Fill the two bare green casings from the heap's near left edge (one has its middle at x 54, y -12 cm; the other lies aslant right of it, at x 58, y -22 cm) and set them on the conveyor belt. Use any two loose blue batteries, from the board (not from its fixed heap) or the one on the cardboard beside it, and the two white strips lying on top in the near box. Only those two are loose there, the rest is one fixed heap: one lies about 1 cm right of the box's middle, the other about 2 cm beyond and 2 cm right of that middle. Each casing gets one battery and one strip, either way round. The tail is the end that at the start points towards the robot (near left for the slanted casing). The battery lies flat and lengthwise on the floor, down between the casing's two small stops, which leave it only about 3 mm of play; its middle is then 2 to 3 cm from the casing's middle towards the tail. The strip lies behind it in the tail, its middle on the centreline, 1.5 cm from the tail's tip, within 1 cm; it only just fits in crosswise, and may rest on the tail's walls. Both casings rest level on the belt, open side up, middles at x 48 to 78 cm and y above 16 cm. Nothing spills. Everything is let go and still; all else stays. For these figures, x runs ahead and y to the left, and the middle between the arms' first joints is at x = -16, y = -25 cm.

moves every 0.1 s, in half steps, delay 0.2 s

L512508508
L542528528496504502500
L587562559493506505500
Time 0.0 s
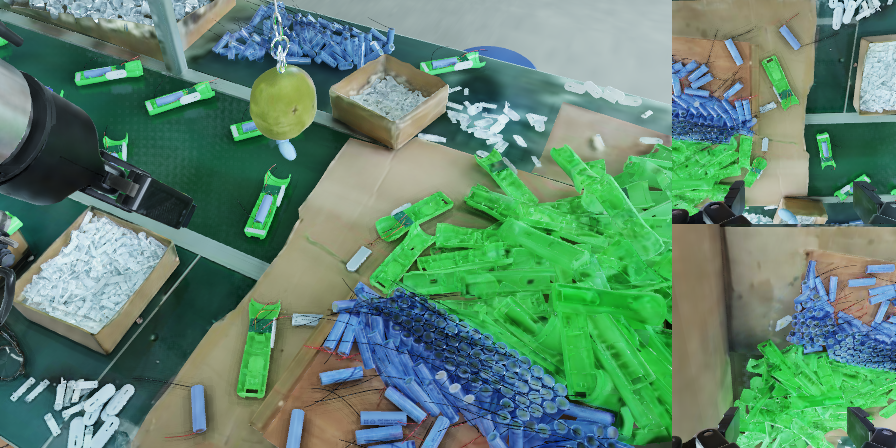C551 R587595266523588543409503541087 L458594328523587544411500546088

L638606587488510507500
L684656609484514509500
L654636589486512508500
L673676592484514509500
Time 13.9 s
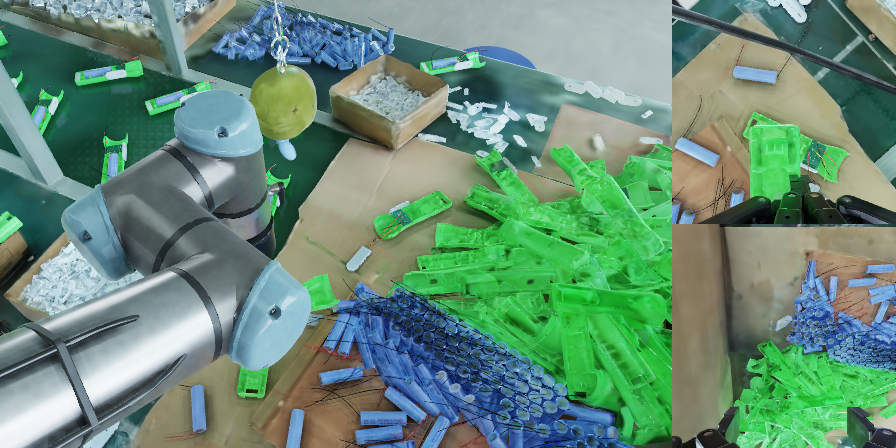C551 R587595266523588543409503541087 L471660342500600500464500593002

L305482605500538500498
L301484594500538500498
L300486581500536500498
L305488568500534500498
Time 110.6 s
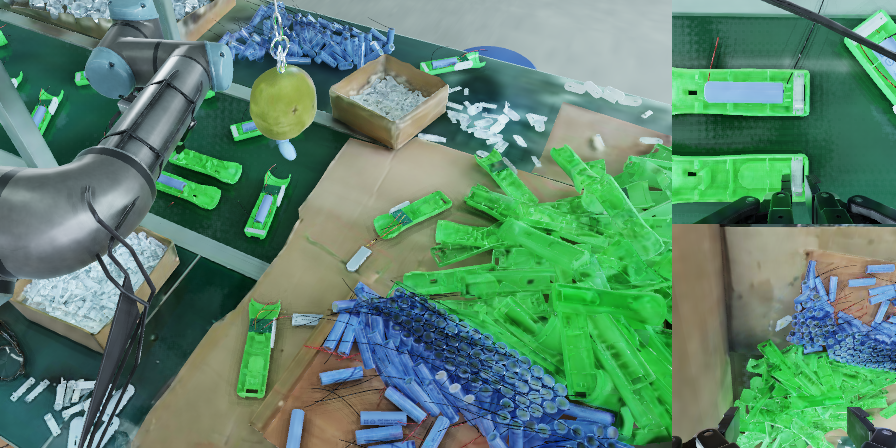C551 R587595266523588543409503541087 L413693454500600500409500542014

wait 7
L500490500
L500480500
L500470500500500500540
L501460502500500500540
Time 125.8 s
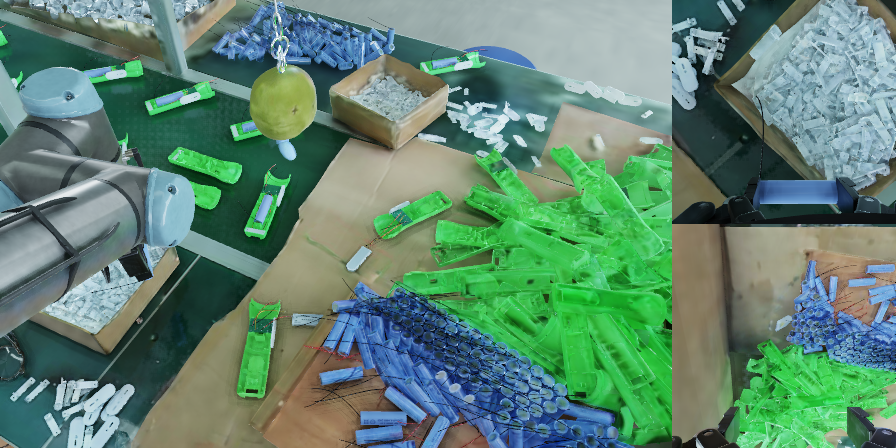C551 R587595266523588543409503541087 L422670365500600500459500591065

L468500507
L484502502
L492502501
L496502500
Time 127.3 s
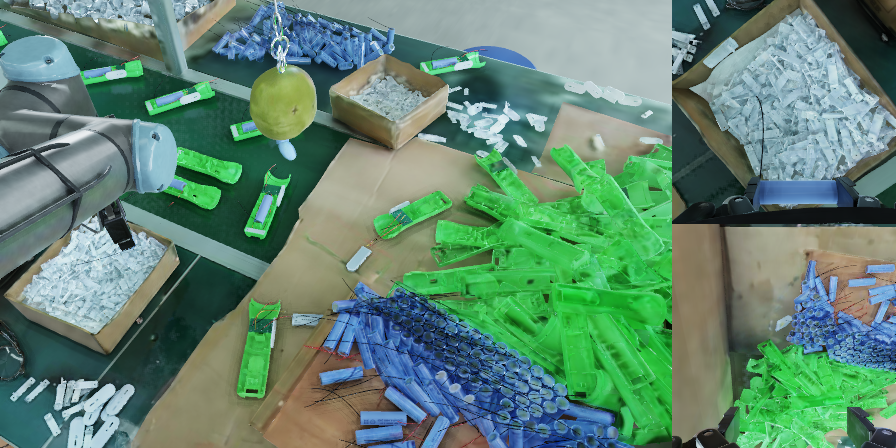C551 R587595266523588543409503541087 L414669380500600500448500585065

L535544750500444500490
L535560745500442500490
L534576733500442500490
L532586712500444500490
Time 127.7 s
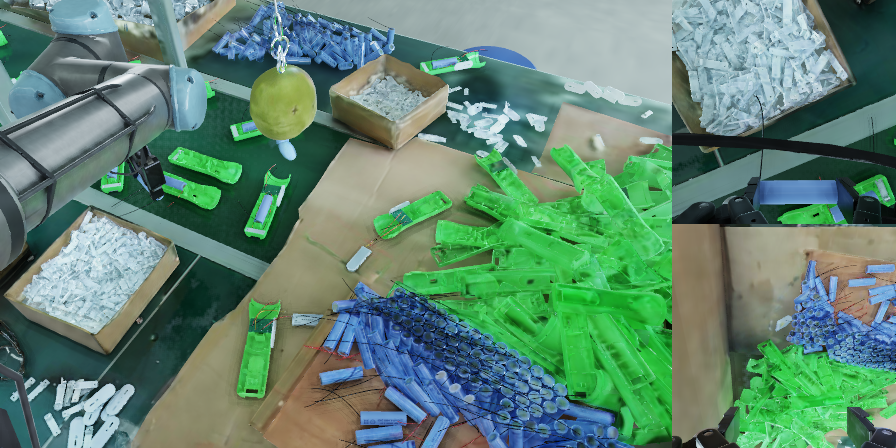C551 R587595266523588543409503541087 L417671408500600500431500572065

L528590686500448500490
L525586654500454500490
L520576620500462500490
L516560584500472500490
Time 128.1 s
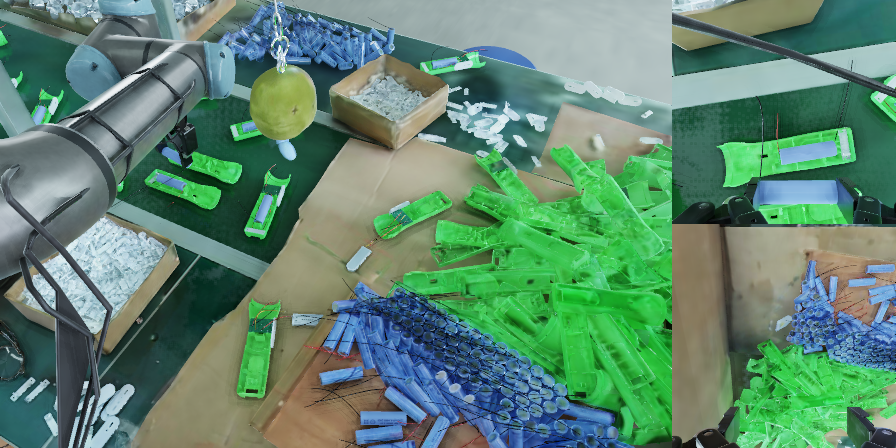C551 R587595266523588543409503541087 L421680435500600500416500554065

L509540553500482500490
L506526530500490500490
L504514516
L503508507
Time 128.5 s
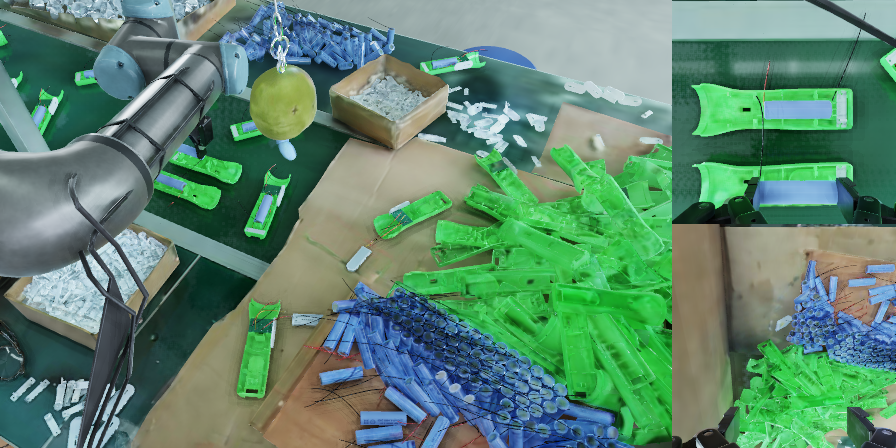C551 R587595266523588543409503541087 L423688446500600500410500543065

L503504503
hold
hold
hold
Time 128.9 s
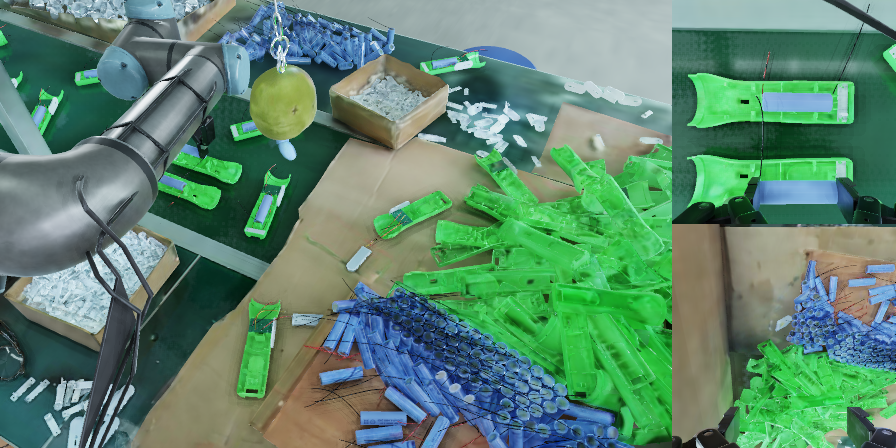C551 R587595266523588543409503541087 L423689448500600500409500542065

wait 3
L500504500
L498508501
L498512501
L498514501
L497514499
L499514498
L499512498
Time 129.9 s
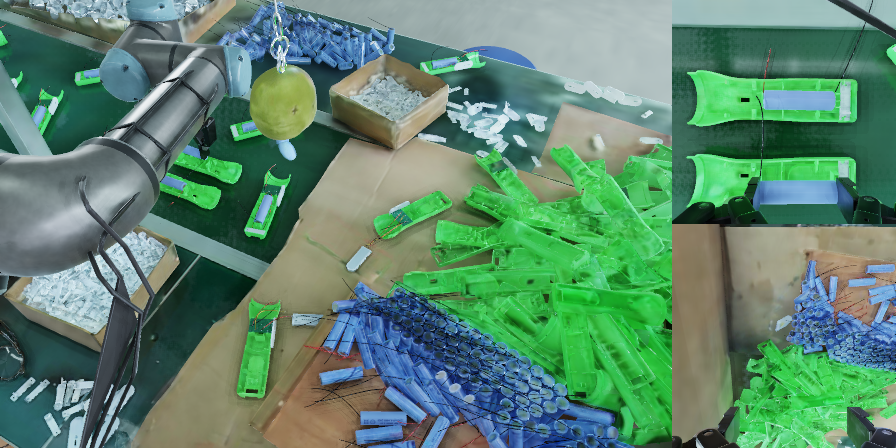C551 R587595266523588543409503541087 L423690448500600500409500542065

L499512498
L497512499
L497510499
L497510499
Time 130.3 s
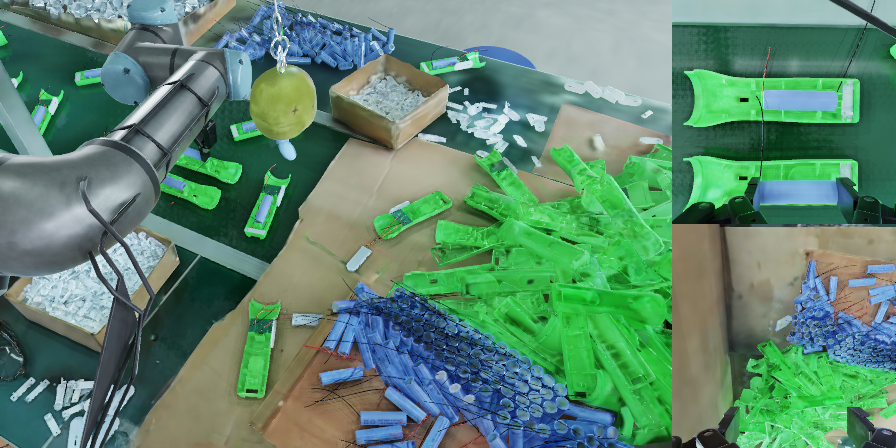C551 R587595266523588543409503541087 L423691448500600500409500542065

L497510499
L497510499
L499510498
L497510499
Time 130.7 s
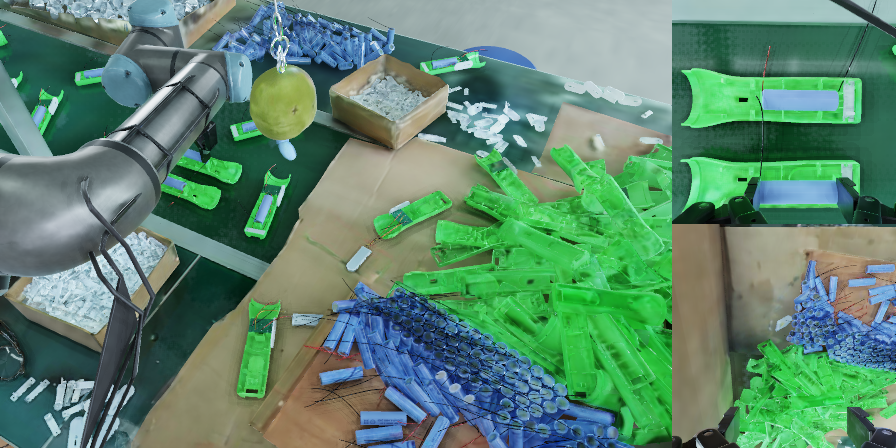C551 R587595266523588543409503541087 L423692448500600500409500542065

L499510498
L497510499
L497508499
L497506499
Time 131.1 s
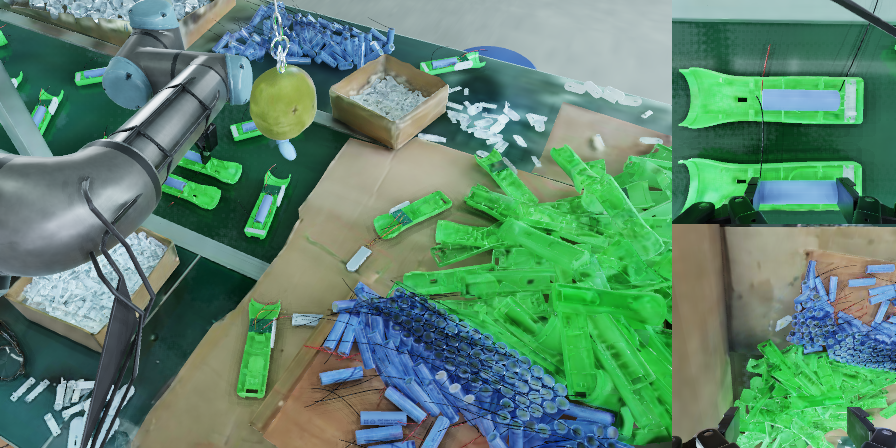C551 R587595266523588543409503541087 L423693448500600500409500542065

L497504499
L497504499
hold
hold
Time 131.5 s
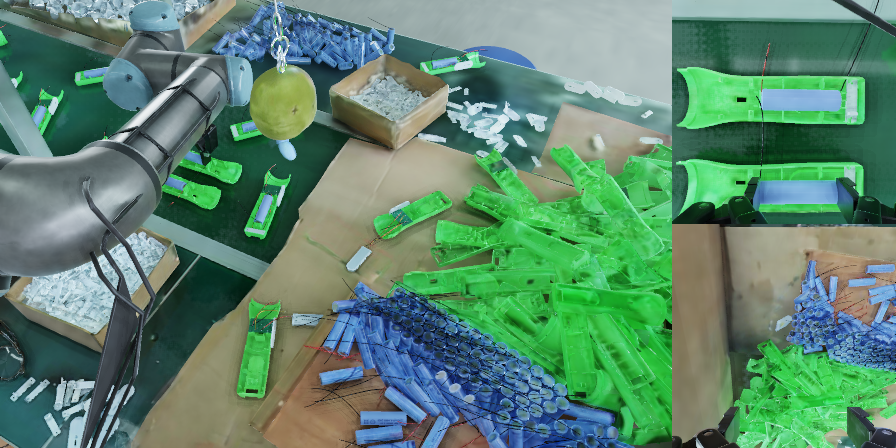C551 R587595266523588543409503541087 L423694448500600500409500542065

hold
L500500500500500500514
L500498500500500500509
L503498501500500500509
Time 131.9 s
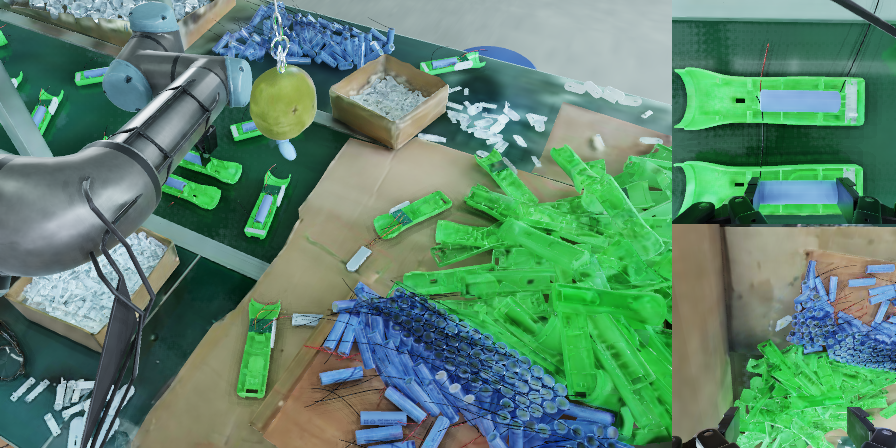C551 R587595266523588543409503541087 L423694448500600500409500542065

L503498501500500500509
L503498501500500500506
hold
hold
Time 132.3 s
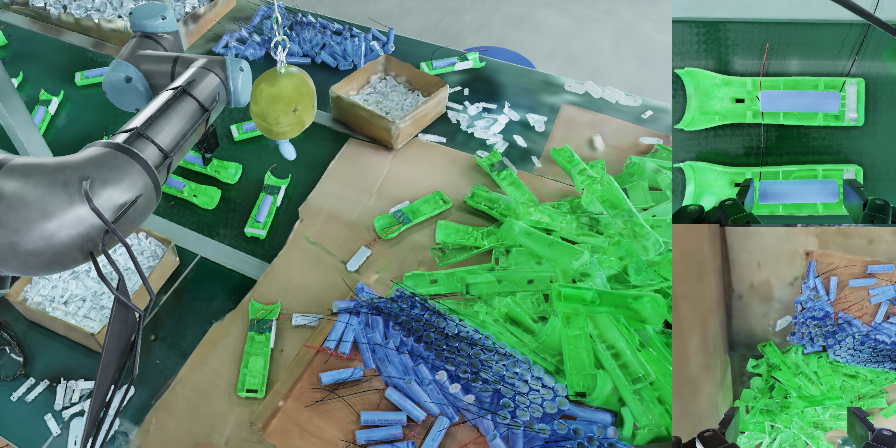C551 R587595266523588543409503541087 L423694448500600500409500542074

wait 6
L497488499
L497476499
L497466499500500500514
L498454501500500500514
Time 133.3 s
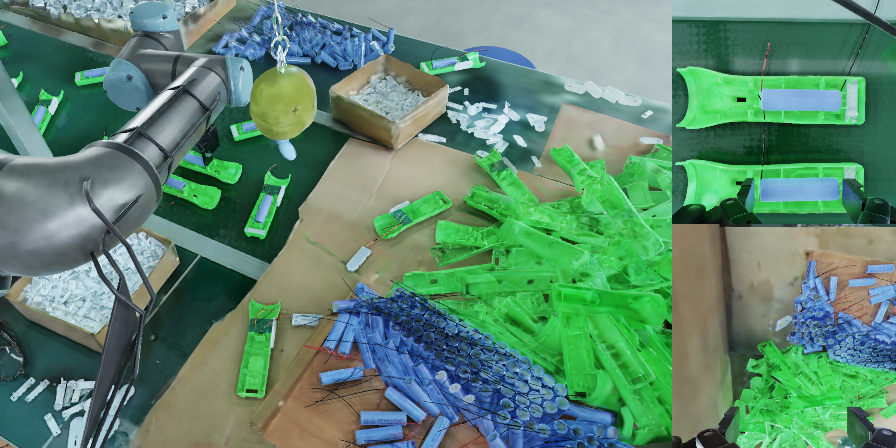C551 R587595266523588543409503541087 L423694448500600500409500542074

L498446501502502499514
L498444501502500499514
L498444501
L498442501
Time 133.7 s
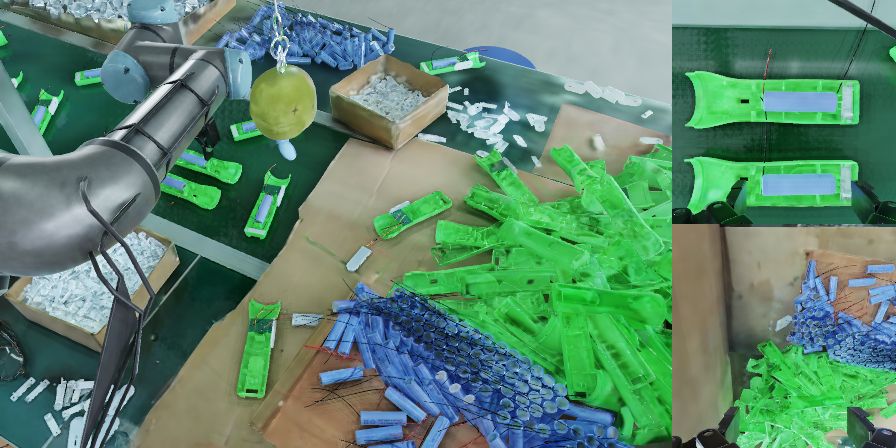C551 R587595266523588543409503541087 L423690448500600499409500542086

L498442501
L498452501
L498464501
L498476501
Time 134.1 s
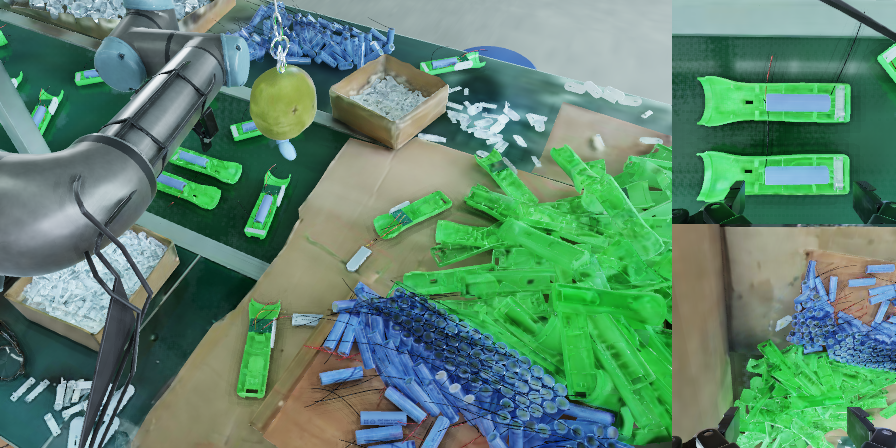C551 R587595266523588543409503541087 L423684448500600500409500542087

L498484501
L498490501
L498492501
L500496500
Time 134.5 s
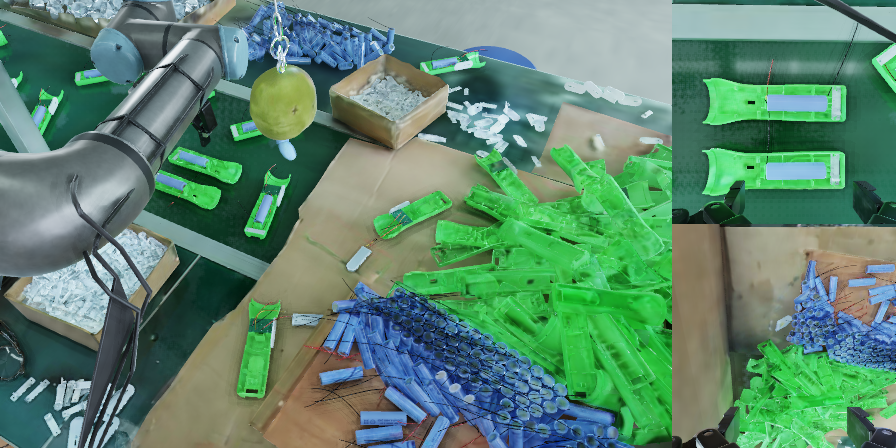C551 R587595266523588543409503541087 L423681448500600500409500542087

hold
hold
hold
hold
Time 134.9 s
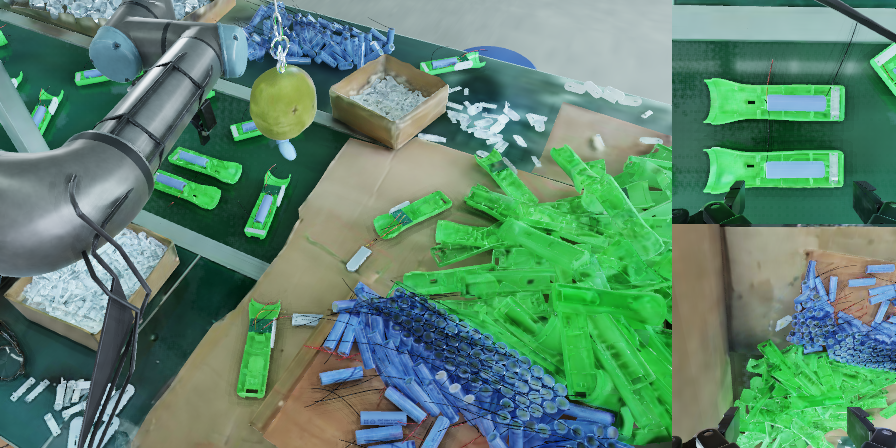C551 R587595266523588543409503541087 L423681448500600500409500542087

hold
hold
hold
hold
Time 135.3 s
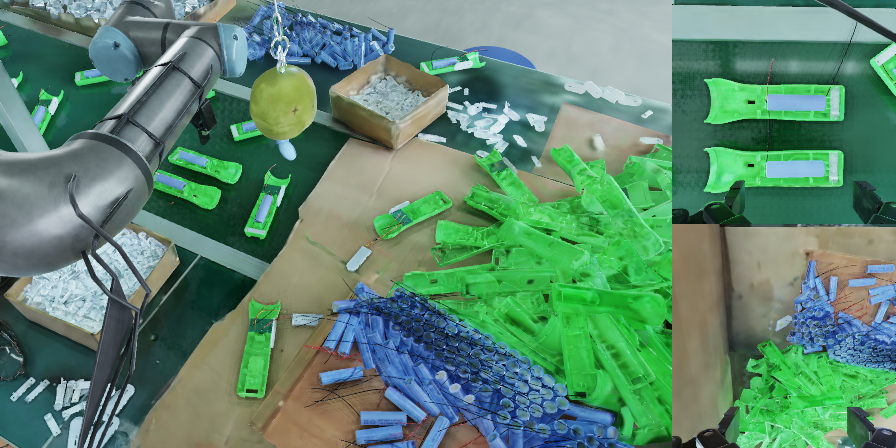C551 R587595266523588543409503541087 L423680448500600500409500542087

hold
hold
hold
hold
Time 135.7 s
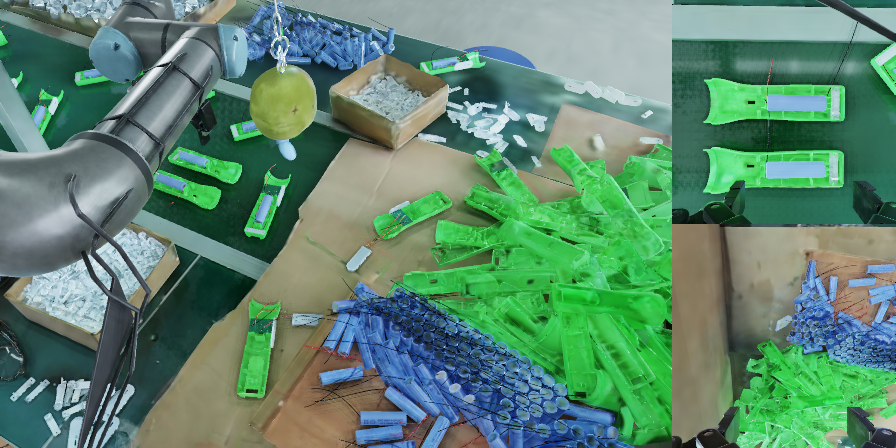C551 R587595266523588543409503541087 L423681448500600500409500542087

hold
hold
hold
hold
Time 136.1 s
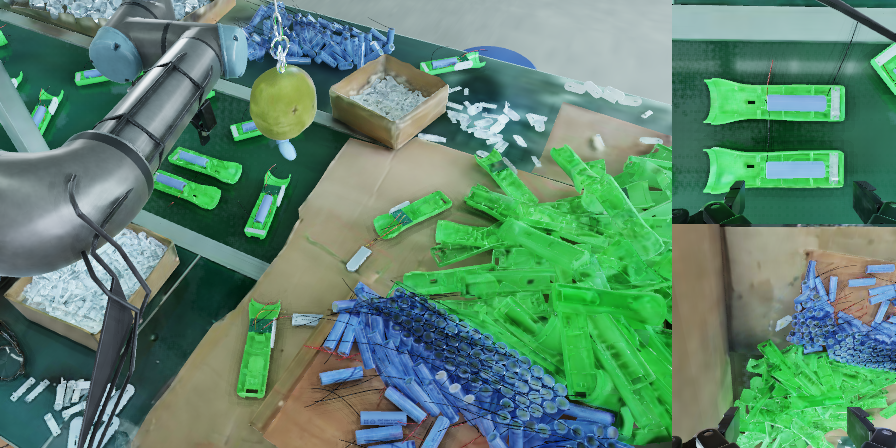C551 R587595266523588543409503541087 L423681448500600500409500542087

hold
hold
hold
hold
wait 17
done
